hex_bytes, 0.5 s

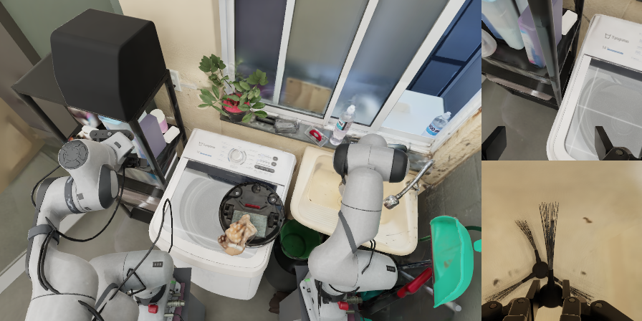R 665 1355 611, 41 89 -17, -34 -3 -94, 25. L -387 844 516, -1 88 47, 100 1 2, 88. Camera 1438, 0 85 53, 100 -1 0

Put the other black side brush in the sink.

7F67DD9347FD8057EDFFD80080080080080080000E
